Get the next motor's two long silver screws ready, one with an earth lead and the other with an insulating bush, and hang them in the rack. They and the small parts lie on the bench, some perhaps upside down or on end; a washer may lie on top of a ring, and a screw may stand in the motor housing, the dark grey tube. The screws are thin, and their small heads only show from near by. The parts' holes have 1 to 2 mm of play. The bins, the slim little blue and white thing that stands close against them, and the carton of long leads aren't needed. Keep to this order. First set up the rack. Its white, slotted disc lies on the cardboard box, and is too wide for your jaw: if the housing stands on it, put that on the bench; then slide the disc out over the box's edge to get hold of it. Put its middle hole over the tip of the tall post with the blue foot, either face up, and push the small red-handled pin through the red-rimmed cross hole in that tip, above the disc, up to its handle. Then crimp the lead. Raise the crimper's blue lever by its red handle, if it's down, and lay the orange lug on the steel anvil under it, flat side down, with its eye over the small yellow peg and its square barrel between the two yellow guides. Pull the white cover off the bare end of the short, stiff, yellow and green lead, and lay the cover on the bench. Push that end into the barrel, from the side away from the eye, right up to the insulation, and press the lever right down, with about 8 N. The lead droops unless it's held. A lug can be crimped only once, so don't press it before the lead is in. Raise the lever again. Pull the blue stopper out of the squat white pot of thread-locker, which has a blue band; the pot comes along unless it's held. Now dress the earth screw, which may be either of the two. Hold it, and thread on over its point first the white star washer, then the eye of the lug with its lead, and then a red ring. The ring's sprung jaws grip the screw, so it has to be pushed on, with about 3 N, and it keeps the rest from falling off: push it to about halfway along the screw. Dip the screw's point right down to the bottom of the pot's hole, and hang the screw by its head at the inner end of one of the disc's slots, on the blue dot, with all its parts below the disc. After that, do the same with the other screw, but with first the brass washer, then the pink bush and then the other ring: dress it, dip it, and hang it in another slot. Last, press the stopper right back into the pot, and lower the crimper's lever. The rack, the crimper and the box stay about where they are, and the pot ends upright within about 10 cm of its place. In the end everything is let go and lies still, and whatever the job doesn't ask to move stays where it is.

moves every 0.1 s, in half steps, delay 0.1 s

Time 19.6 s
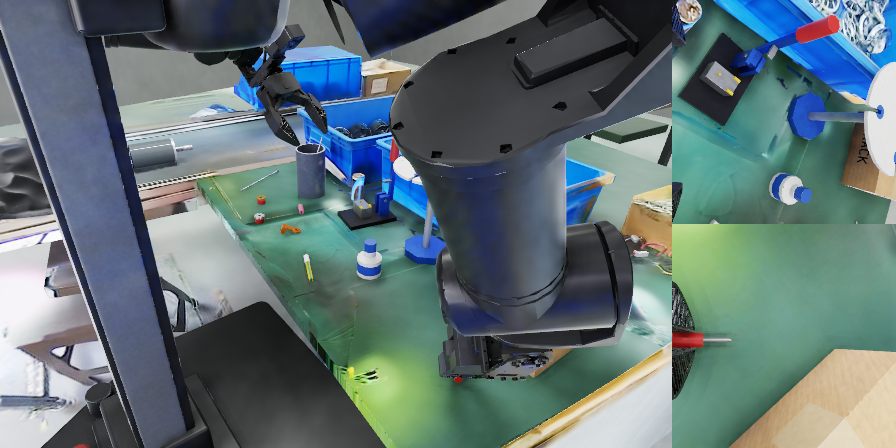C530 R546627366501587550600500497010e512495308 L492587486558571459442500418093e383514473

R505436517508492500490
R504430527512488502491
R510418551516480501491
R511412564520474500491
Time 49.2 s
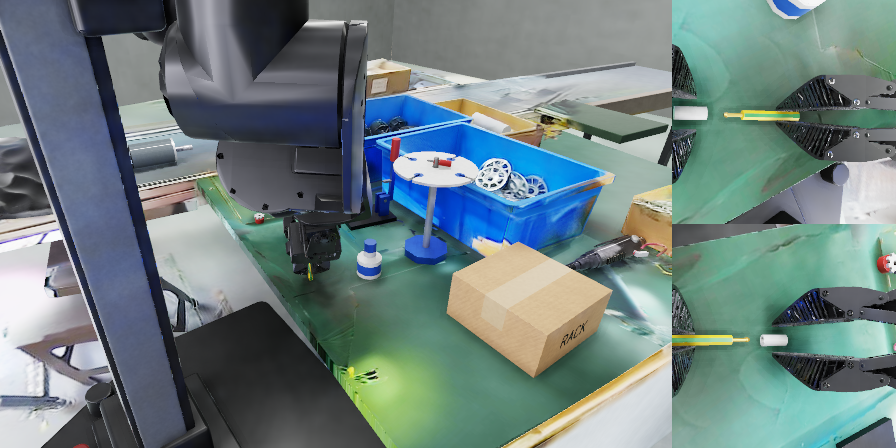C530 R490627426490582556598500518007e489515326 L487627444510582443402500482022e413521492

R514456523504498493493 L507446518502498498500
R523454536507494487493 L514436523505498497500
R544460564511492478493 L529424529505498495500
R562468583510488470493 L540420535508496493500
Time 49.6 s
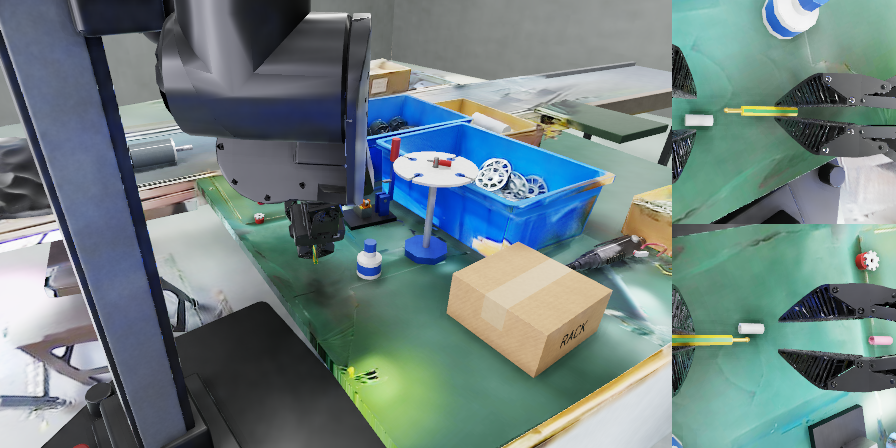C530 R493620430494581558598493520007e490515325 L488617448511583445402501481022e408518495

R580474598514486464493 L554412544512494492500
R587478602514486460493 L561406550514494491500
R591488593513486460493 L574406558515492489507
R588492588513486460493 L579410563517492487507e513500507
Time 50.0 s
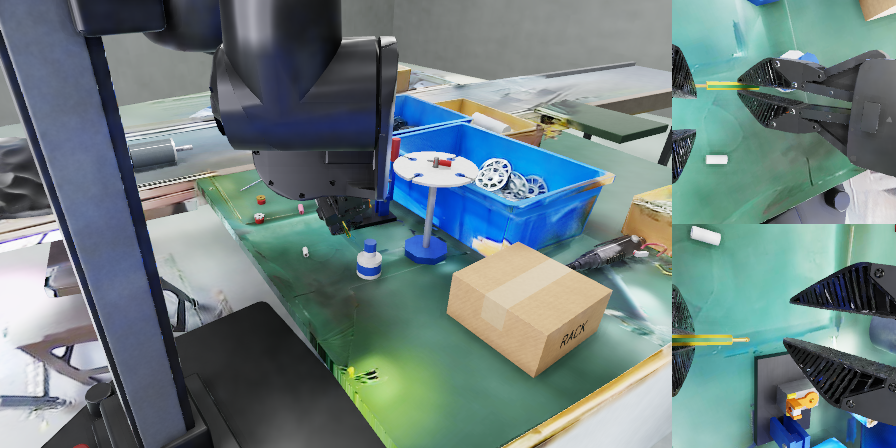C530 R509615448509576564590467527007e495520333 L498600457517586453403507477022e407515499

R577504569509488465493e521522554 L582416568517490485508e520504504
R563508558508492471493 L586418565515488485500
R542512544504496482494 L585430571515486485505
R525512536502496488493 L586438569515486485500
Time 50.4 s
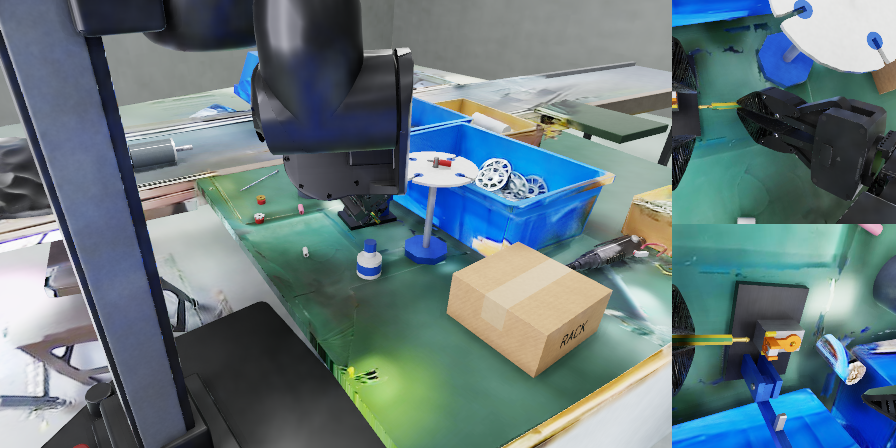C530 R522616459520569569579447531007e499524342 L511586469526590464405516472030e410514501

R506508532503498495493 L577462563515488487500
R495508523 L572478558513488486500
R495502515 L552498546508490489500
R498498510 L538506533506492493500
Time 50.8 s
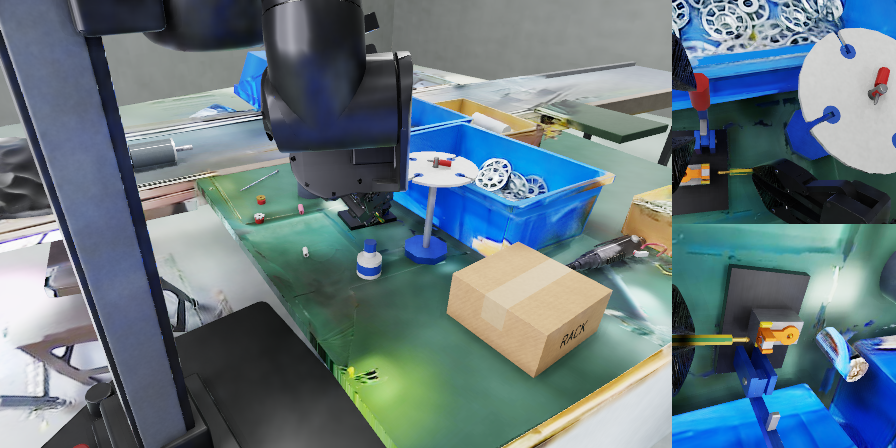C530 R525619464522568570576443531007e500525348 L527578483538590476410529466033e417515503

R501498506 L519506516503496496500
R501498506 L508500502
R501496506 L503500496
R501496506
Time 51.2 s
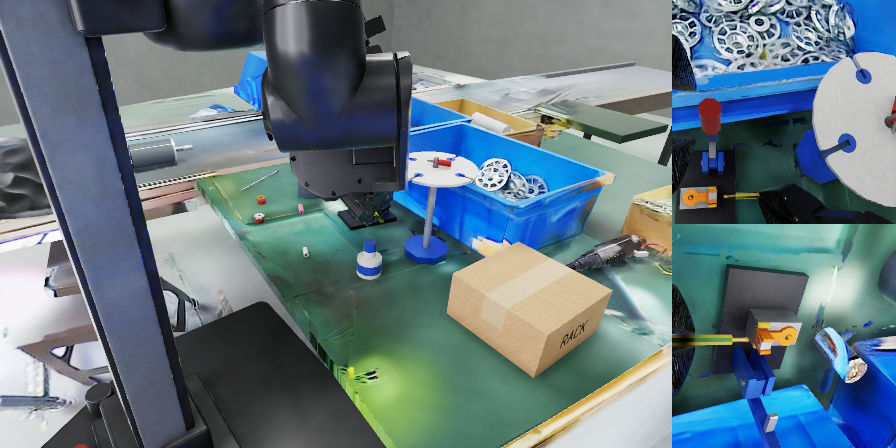C530 R525619465522568570576443531007e500526348 L531579487541589480413532464033e419515502

R499498504
hold
hold
hold
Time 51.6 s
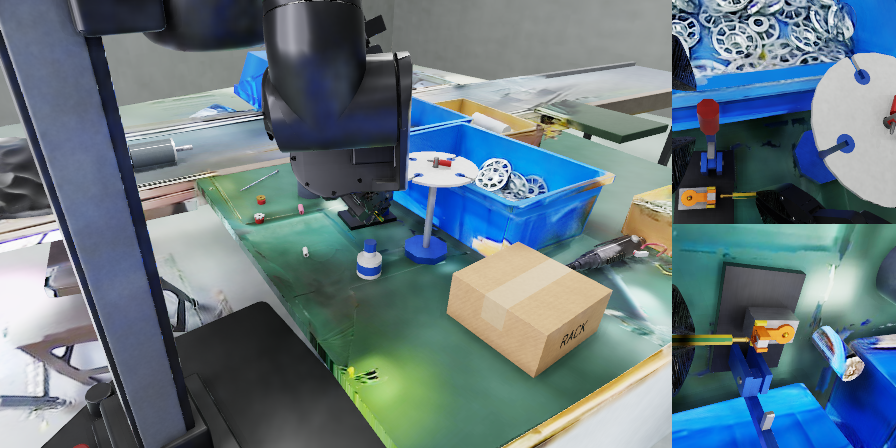C530 R525618465522567570576443531007e500526349 L531579487541589480413532464033e419516502

hold
R499502504502498500493 L507512495
R499502506502496500494 L514524493
R501504506 L515532489
R499502506500498502494 L514532491
R496502507 L512528492
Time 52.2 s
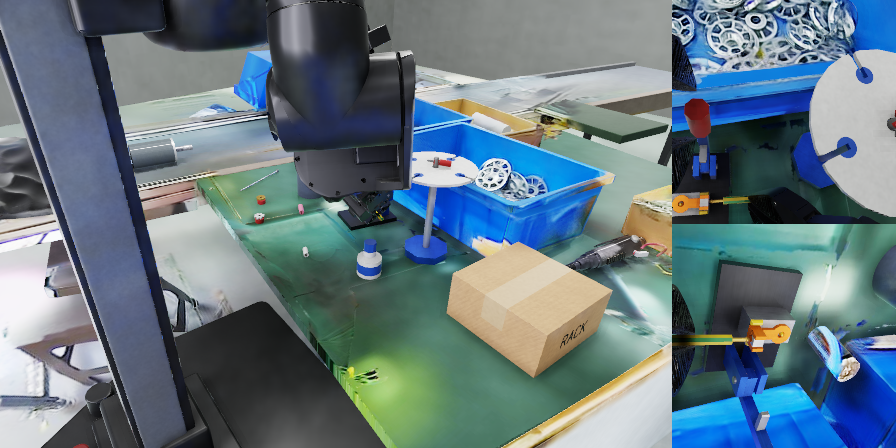C530 R524619467521567572575443532007e500526349 L534583486542589480413533464033e422517501

R496502509 L512524492
R494502511 L507514495
R494502511 L502504498
R496502509
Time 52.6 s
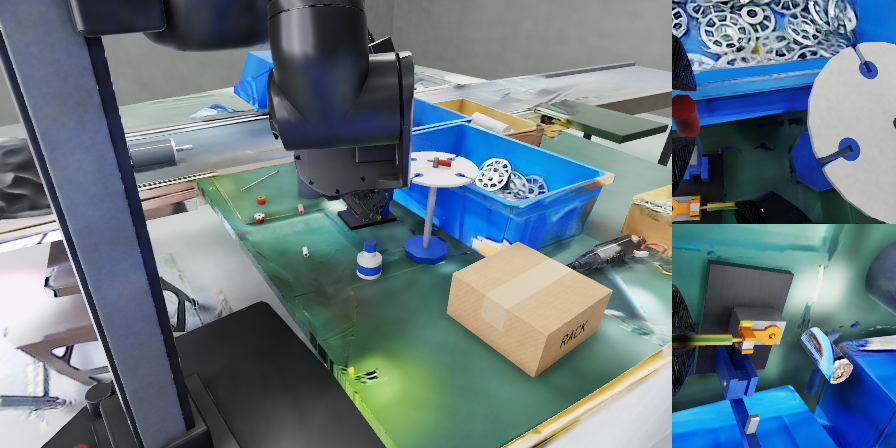C530 R523619469520567572576443532007e500526351 L536587484541589480413532464033e424518499

R498504508
R499504506e513500507
R499504504e515500505
hold
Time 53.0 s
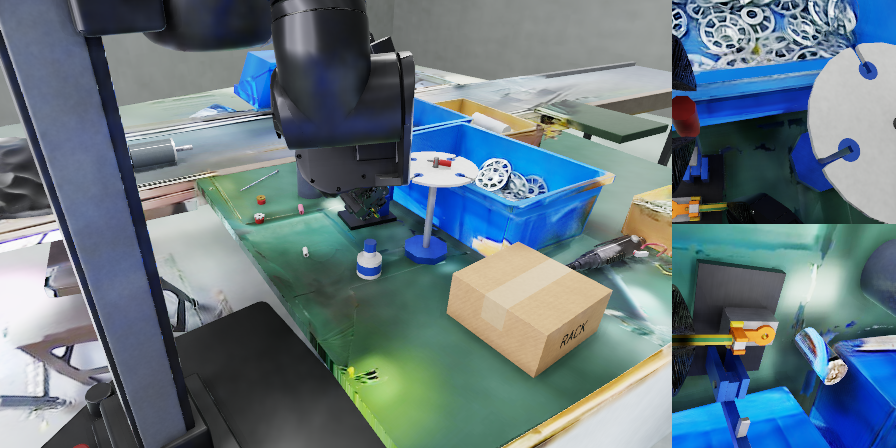C530 R523619471520567572576443532007e501526353 L536587484541589480413532464033e424518499

hold
hold
hold
R502500492
R505500487
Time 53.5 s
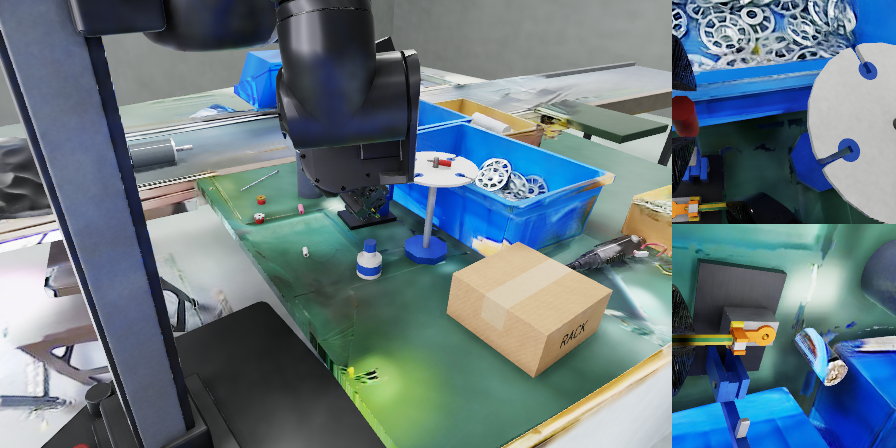C530 R523619471520567572576443532007e502526353 L536587484541589480413533464033e424518499

R508500479
R507500475
R507500477
R506500481
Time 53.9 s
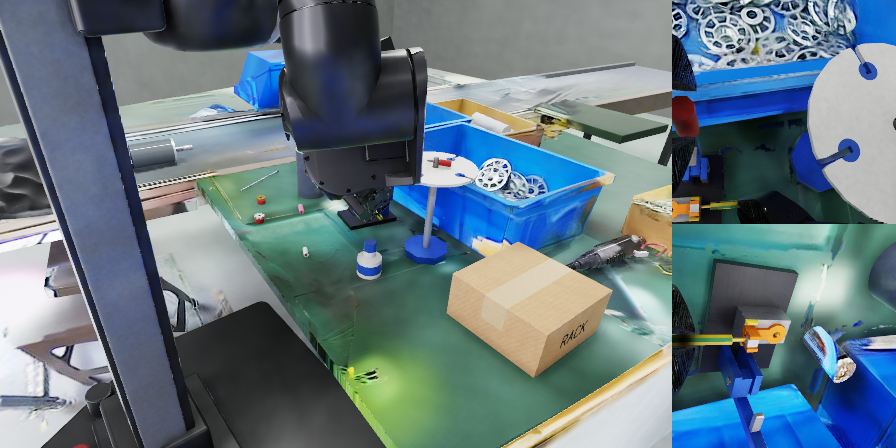C530 R524619467520567572576443532007e503526350 L536587484541589480413533464033e424518499

R502500488
R501502494
hold
hold
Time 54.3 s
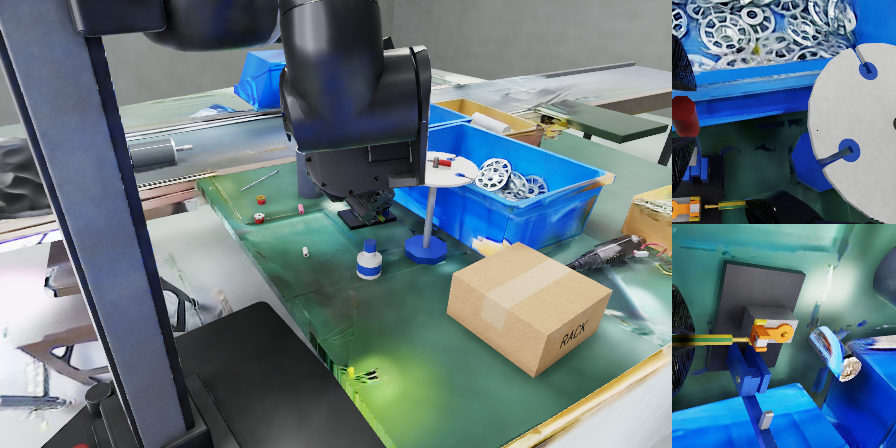C530 R525619466520567572576443532007e503525348 L536587484541589480413533464033e424518499

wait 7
R499502504504496501494
R498502508506494501493
R507502506
R504498509500496498494
R499498512
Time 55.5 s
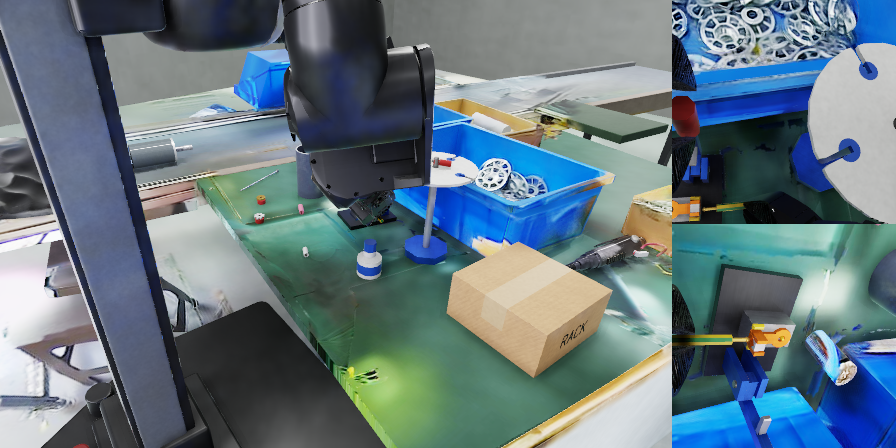C530 R524619466518565574576443533007e504525349 L536587484541589480413532464033e424518499

R499498512
R497498516
R494498517
R494496519
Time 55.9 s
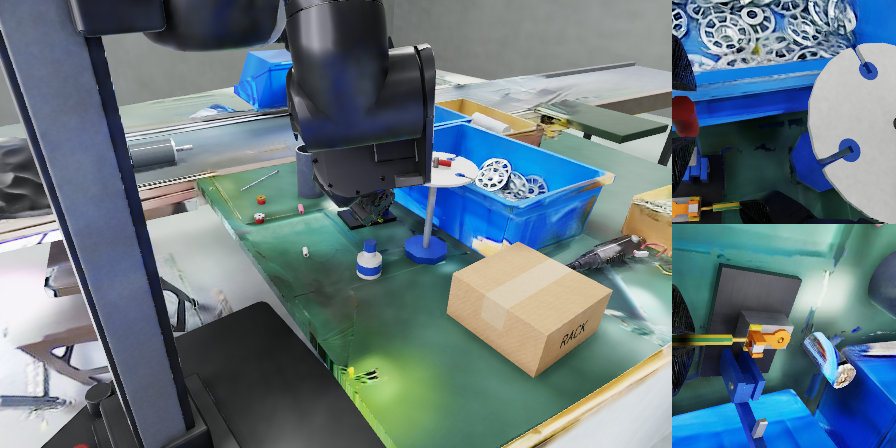C530 R524620468517566573575443534007e505525350 L536587484541589480413532464033e424518499

R494496517
R497496514
R497496514
R499496512
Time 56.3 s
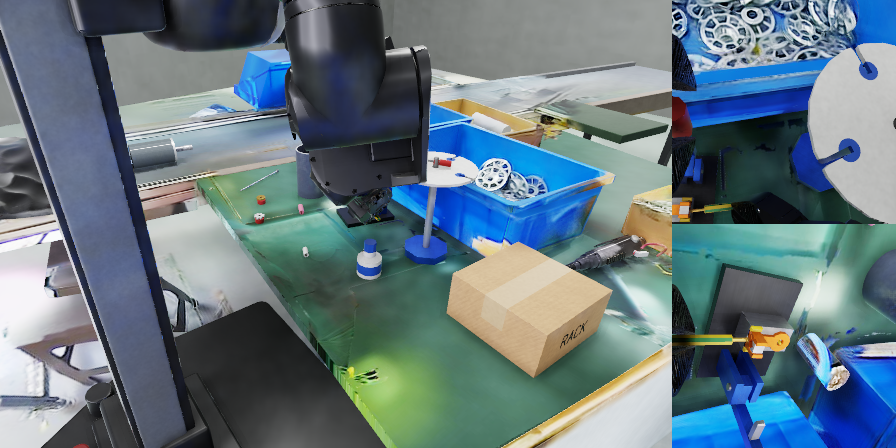C530 R523620469517566573575443534007e504526352 L536587484541589480413532464033e424518499

R500496510
R501494506
R501494506
R501494506
R501496506
R501496506
R499496504
R499496504
hold
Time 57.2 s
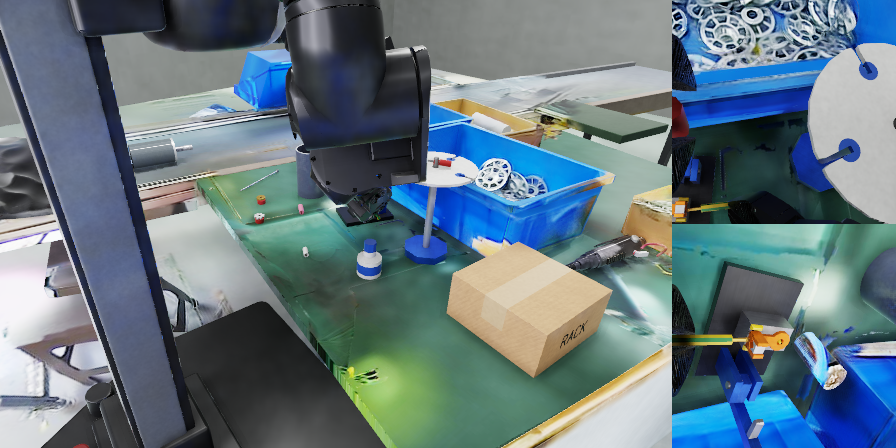C530 R523620470517566574575443534007e504526352 L536587484541589480413532464033e424518499

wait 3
R503500495
R504500489
R508500479
R510504471
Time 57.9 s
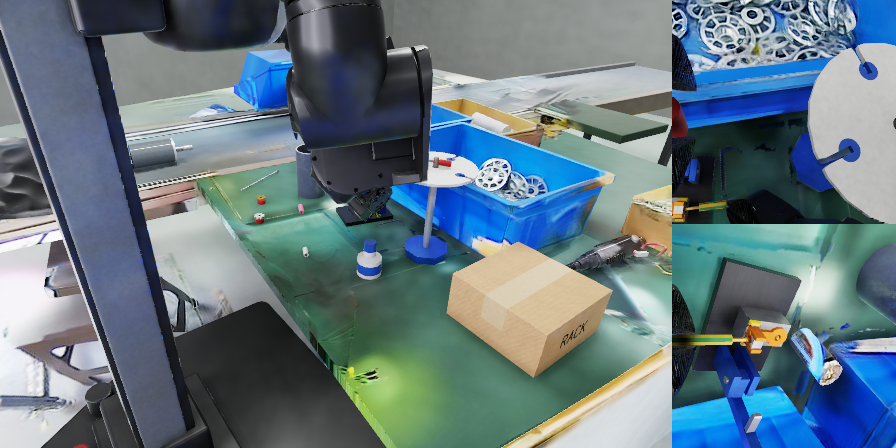C530 R523619471517565574574442534007e504526352 L536587484541589480413532464033e424518499

R510506471
R509504475
R506504483
R503506486
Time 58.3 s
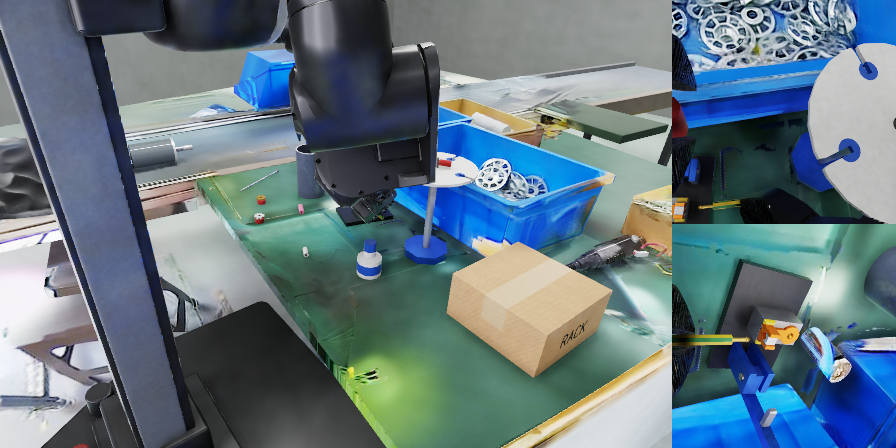C530 R525618467517565574574442533007e505525349 L536587484541589480413532464033e424518499

R500506490
R502506490
R502506492
R502506492
R502506492
R501504494
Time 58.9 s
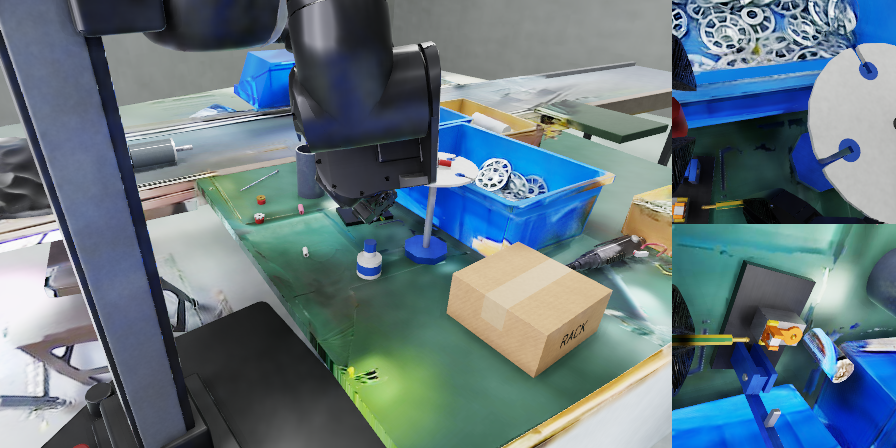C530 R525619466517565574575442534007e505525348 L536587484541589480413532464033e424518499

hold
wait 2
R497500504
R497500505
R496500509
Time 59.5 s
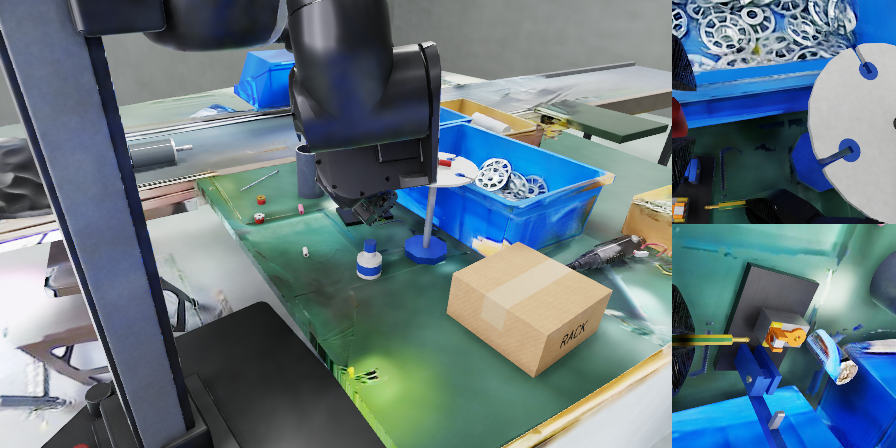C530 R525619466517565574575443534007e505525348 L536587484541589480413532464033e424518499

R496500511
R495500515
R494498519
R494498517
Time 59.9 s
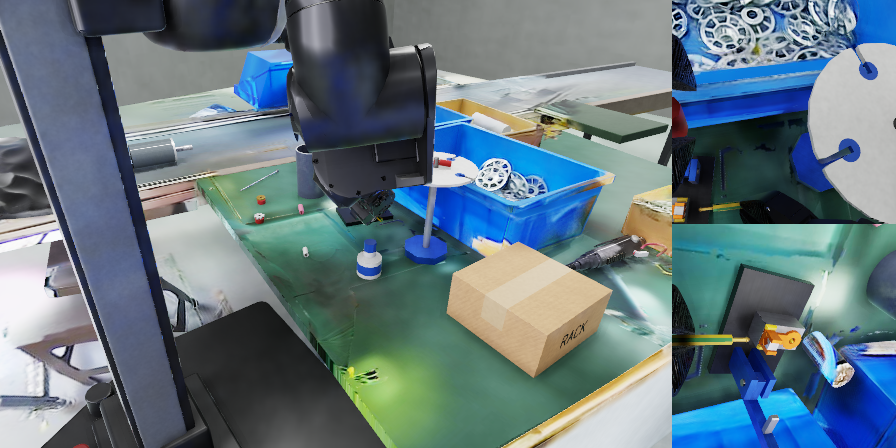C530 R524620468517565574575443534007e505525350 L536587484541589480413532464033e424518499

R497498516
R499500512
R497500514
R498500510
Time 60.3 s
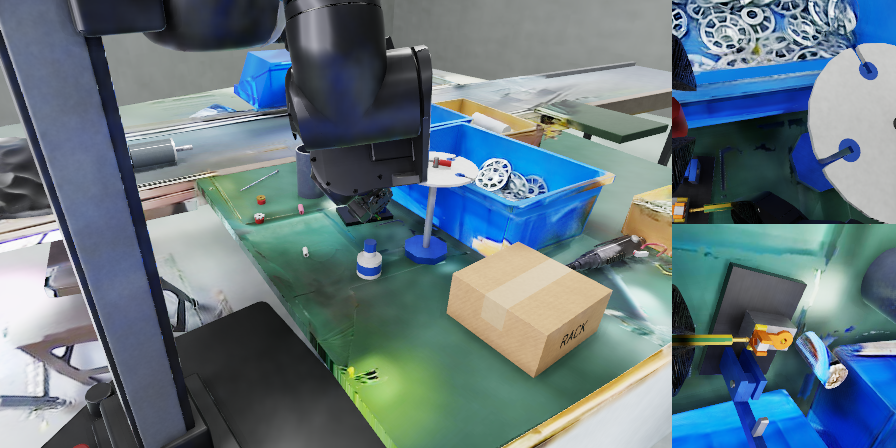C530 R523620469517565574575443534007e504526352 L536587484541589480413532464033e424518499

R501498506
R503496505
R503496505
R503496505
R503498505
R502498502
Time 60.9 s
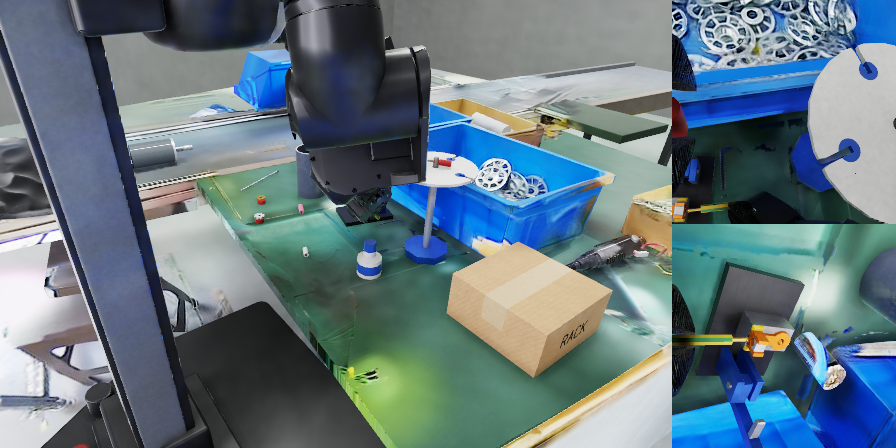C530 R523620470517565574575443534007e504526352 L536587485541589480413532464033e424518499

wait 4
R503500495
R504498489
R508498481
R507500477
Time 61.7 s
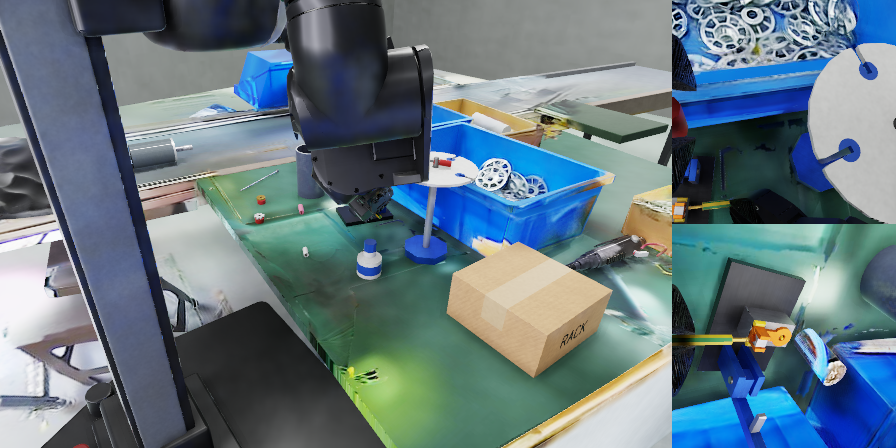C530 R524619470517565574574442534007e505526351 L536587485541589480413532464033e424518499

R507502477
R506502481
R502500488
R501500494
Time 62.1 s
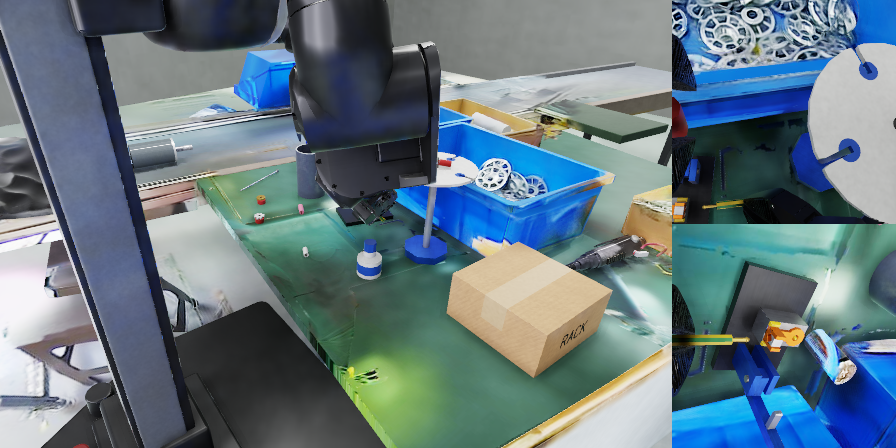C530 R525619466517565574574442534007e505525349 L536587485541589480413532464033e424518499

R499502496
R499502496
R499502496
R499502496
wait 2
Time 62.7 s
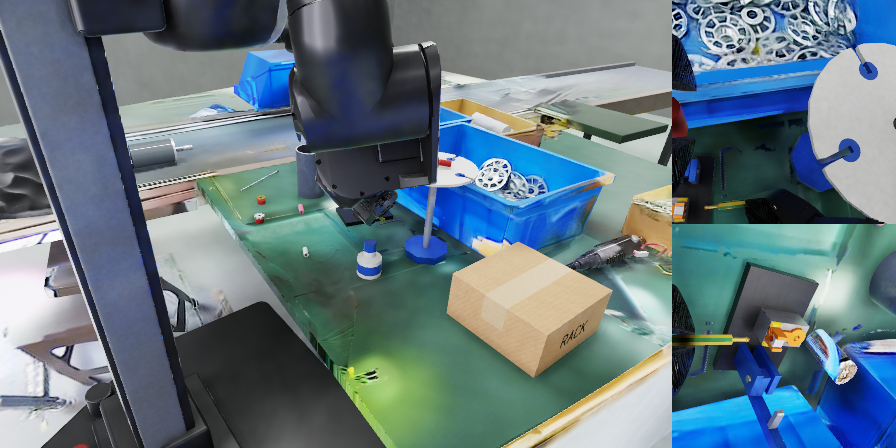C530 R525619466517565574575442534007e505525348 L536587485541589480413532464033e424518499

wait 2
R499500504
R498502508502500502494
R496500511
R499498512
R499498516
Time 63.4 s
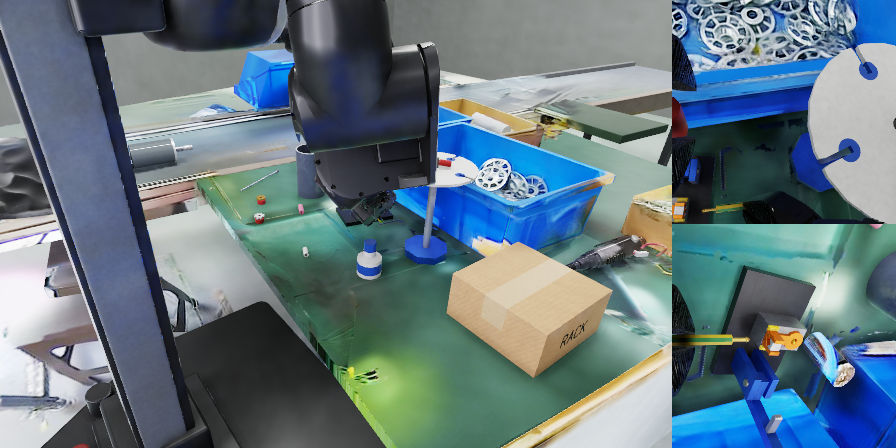C530 R524619467516565574575443533007e505525349 L536587485541589480413532464033e424518499

R496500518
R494500517
R497500516
R499502512
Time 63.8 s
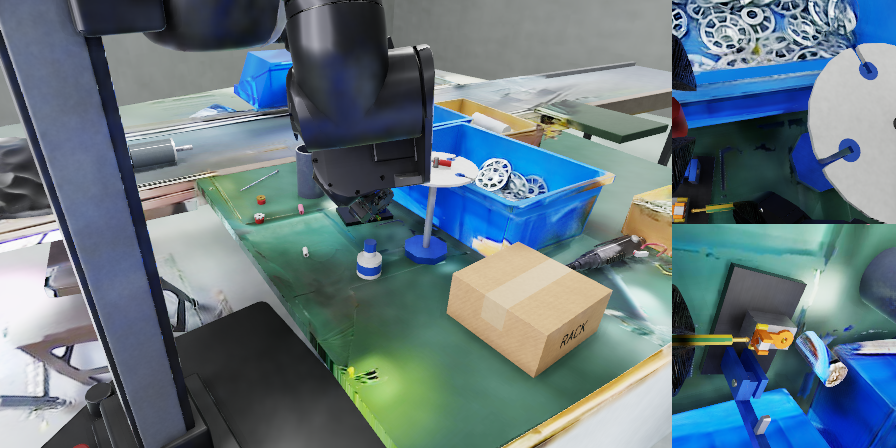C530 R523619469516565574575443533007e505526351 L536587485541589480413532464033e424518499

R499500512
R500500508
R501498506
R502498502
